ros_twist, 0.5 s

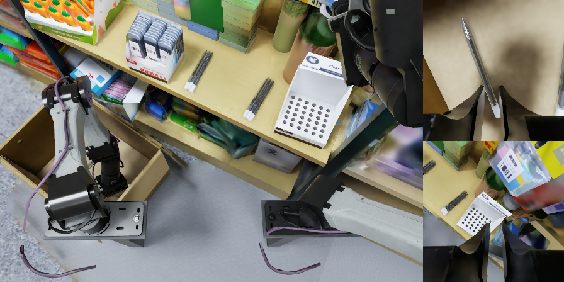R 177 -204 812, 90 0 -43, 17 -92 36, 15. L 162 309 28, -44 22 -87, 76 61 -22, 19. Camera -116 -5 1154, 39 -2 -92, -1 -100 1

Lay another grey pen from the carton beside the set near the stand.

right_twist: {linear: {x: 0.000, y: 0.000, z: 0.000}, angular: {x: 0.00, y: 0.00, z: 0.00}}
right_gripper: {position: 0.015}
left_twist: {linear: {x: 0.031, y: 0.014, z: 0.006}, angular: {x: 0.07, y: -0.11, z: -0.17}}
left_gripper: {position: 0.000}
